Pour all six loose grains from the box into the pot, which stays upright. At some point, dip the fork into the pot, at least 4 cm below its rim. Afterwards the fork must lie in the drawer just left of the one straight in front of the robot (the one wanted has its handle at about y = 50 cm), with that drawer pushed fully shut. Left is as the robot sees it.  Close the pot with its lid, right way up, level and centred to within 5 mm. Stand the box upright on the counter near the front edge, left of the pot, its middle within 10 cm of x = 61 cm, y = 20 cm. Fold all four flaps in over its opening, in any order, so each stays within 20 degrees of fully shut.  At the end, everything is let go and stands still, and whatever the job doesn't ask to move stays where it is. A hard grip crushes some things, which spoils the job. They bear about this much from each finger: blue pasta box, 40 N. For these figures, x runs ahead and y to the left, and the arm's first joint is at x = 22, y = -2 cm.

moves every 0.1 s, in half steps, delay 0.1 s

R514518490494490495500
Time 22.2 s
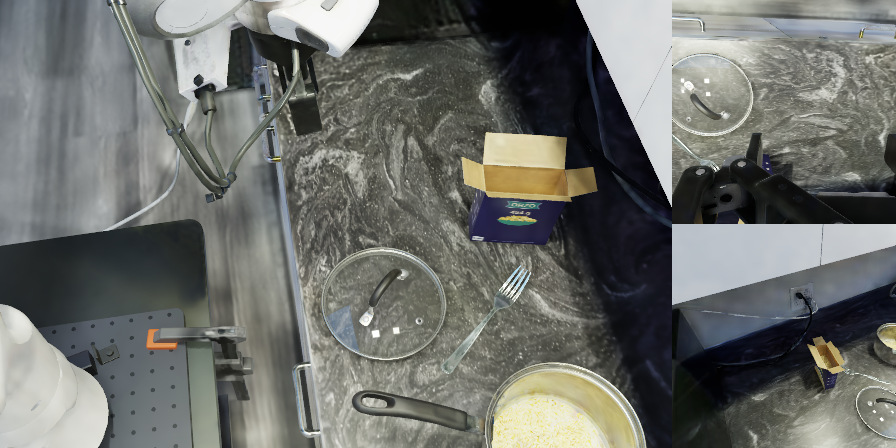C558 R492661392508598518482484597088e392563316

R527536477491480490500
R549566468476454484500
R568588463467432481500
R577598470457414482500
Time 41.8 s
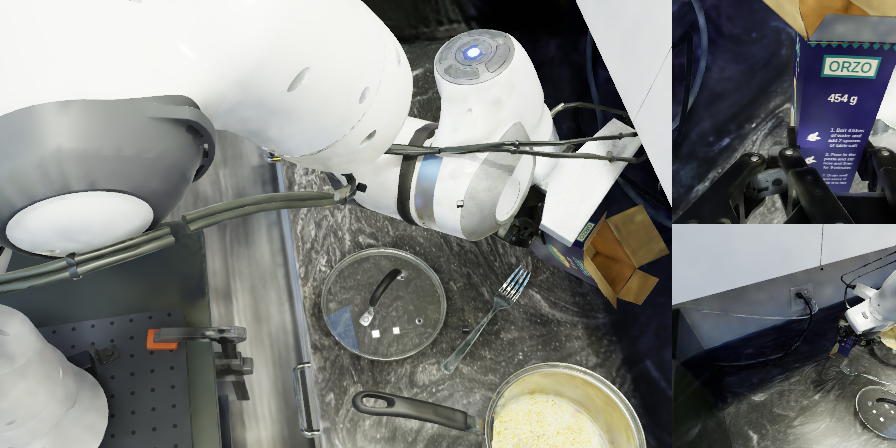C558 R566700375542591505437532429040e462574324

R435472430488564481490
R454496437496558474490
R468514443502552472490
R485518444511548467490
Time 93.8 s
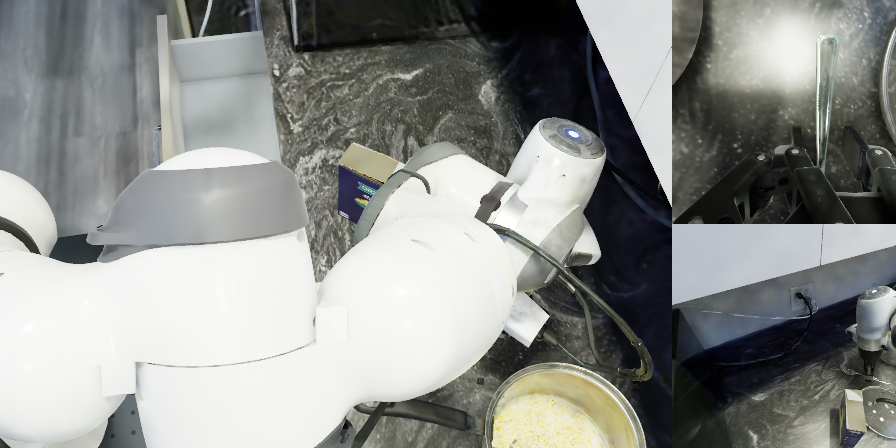C558 R548735356487598484422500563033e485604297

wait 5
R499504502502500499467
R499504502502500499467
R498504501502500499470
R498498499500500500479
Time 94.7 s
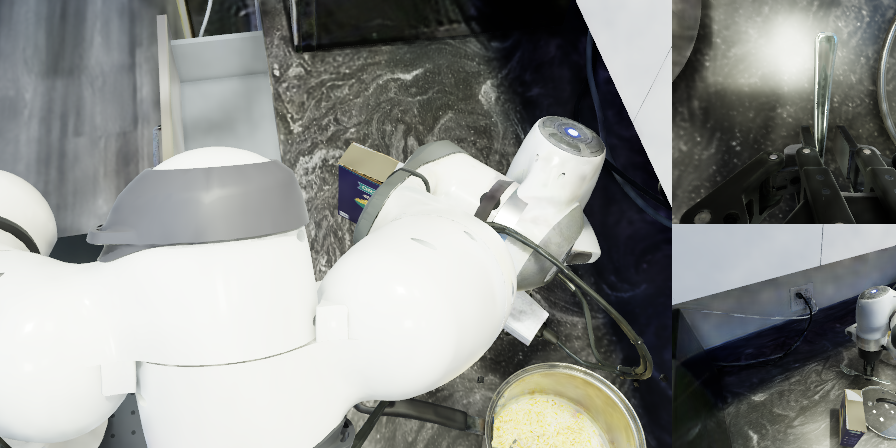C558 R548735356487598485422500563016e485604297

R497498497500500500490
R497496497500500500492
R497498497500500500492
R497498497500500500492
R497498497
R497498497
R497496497
R497498497
R494474495497500497492
R492452494494498494492
R483436484475488478492
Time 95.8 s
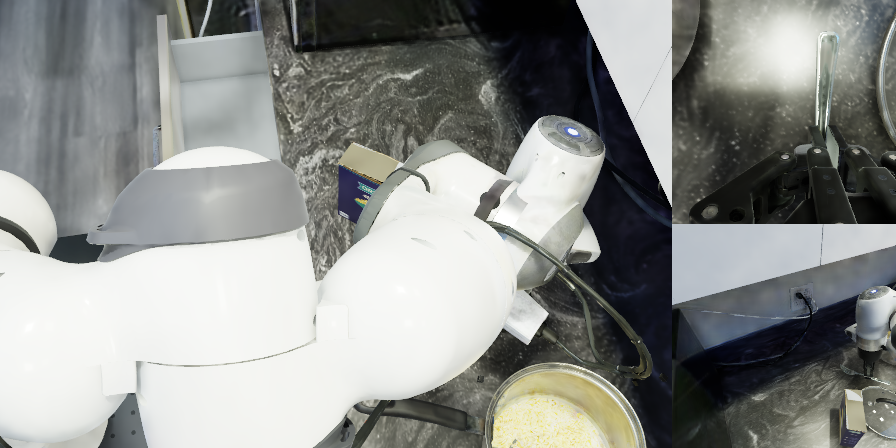C558 R548735356488598484422500563009e485603297

R473422475455480463492
R476394457430466454492
R483368445412456450492
R509336426398450454492
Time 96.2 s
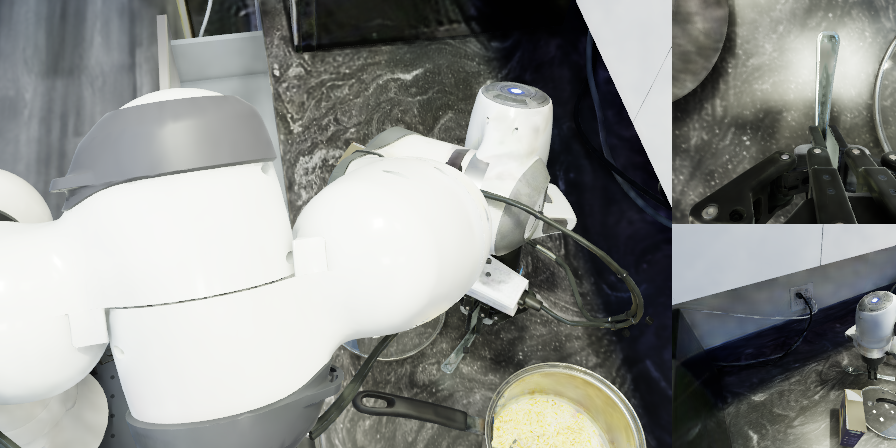C558 R546729354504594466418523552009e481595304

R534310419394446459492
R555296414396448469492
R566296415401448476492
R571306410403448490492
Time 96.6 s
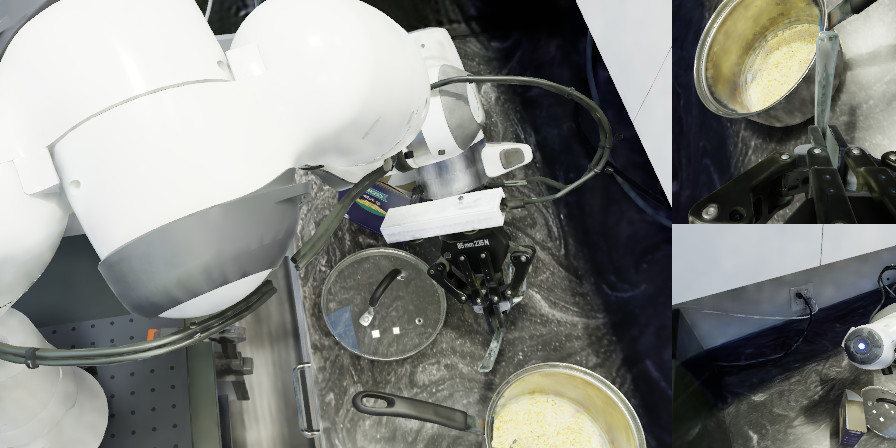C558 R551706344535562430417555508009e474583320

R572316407401450499492
R564346393402450515492
R557372384400452528492
R532428384415462543492
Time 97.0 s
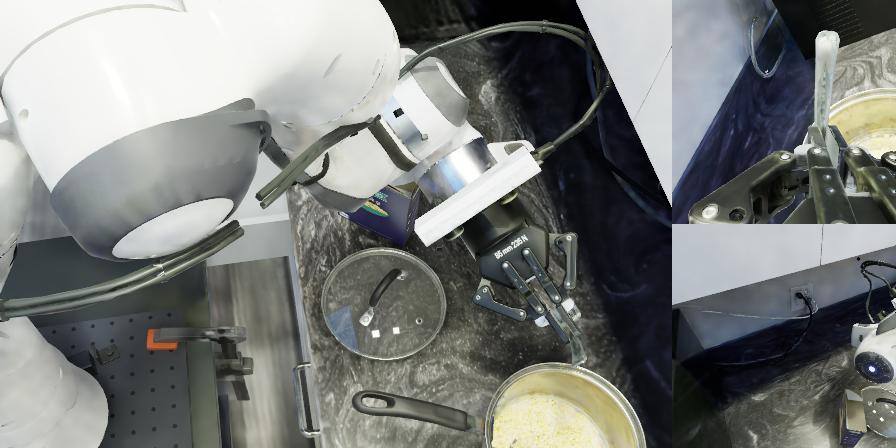C558 R564683329556525421422548460009e469578325

R512472388428472553492
R496502418450484549492
R491514442467490541492
R492504473481494527492
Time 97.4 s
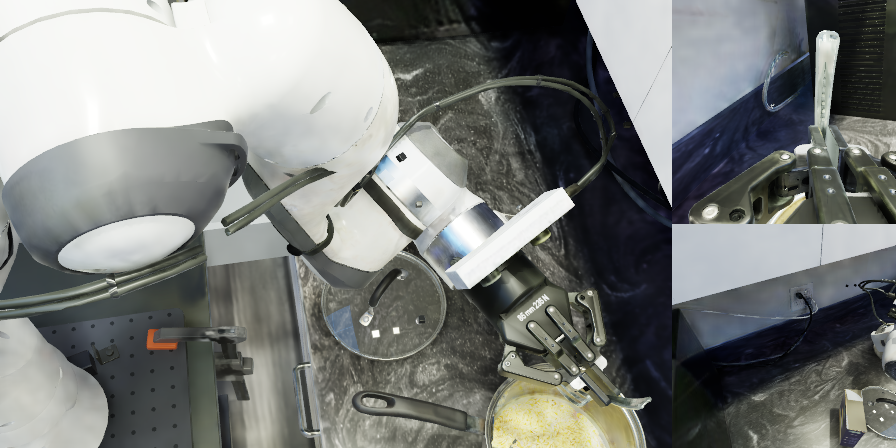C558 R568681312562513423422513439009e467577323

R496492493488496516492
R497486503494496508492
R499484504495496506492
R499484502497496505492
